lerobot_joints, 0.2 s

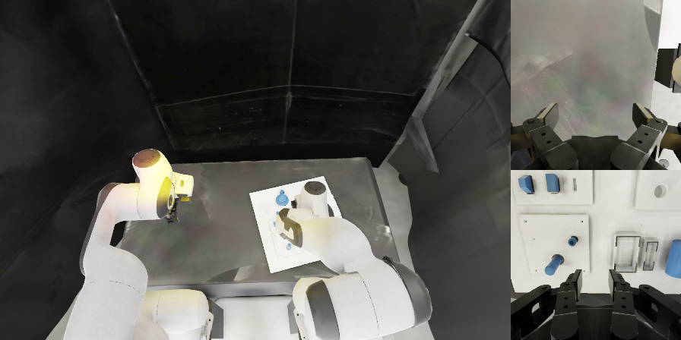R joints -11 -21 19 -171 11 141 -59, 274 -230 102, -15 -1 -99, 19 -98 -2, 32. L joints 0 -41 -1 -153 1 112 45, 331 248 311, 1 2 -100, -100 3 -1, 85. Camera -85 -27 1222, 52 -1 -85, -5 -100 -2
{"right_j1.pos": -10.9, "right_j2.pos": -21.4, "right_j3.pos": 18.8, "right_j4.pos": -170.9, "right_j5.pos": 10.7, "right_j6.pos": 141.1, "right_j7.pos": -59.1, "right_grip.pos": 38, "left_j1.pos": -0.3, "left_j2.pos": -41.4, "left_j3.pos": -1.0, "left_j4.pos": -152.7, "left_j5.pos": 0.6, "left_j6.pos": 111.8, "left_j7.pos": 45.2, "left_grip.pos": 100}

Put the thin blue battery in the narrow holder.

{"right_j1.pos": -20.2, "right_j2.pos": -22.2, "right_j3.pos": 11.2, "right_j4.pos": -172.3, "right_j5.pos": 4.7, "right_j6.pos": 145.4, "right_j7.pos": -69.6, "right_grip.pos": 38, "left_j1.pos": -0.3, "left_j2.pos": -41.4, "left_j3.pos": -1.0, "left_j4.pos": -152.7, "left_j5.pos": 0.6, "left_j6.pos": 111.8, "left_j7.pos": 45.2, "left_grip.pos": 100}
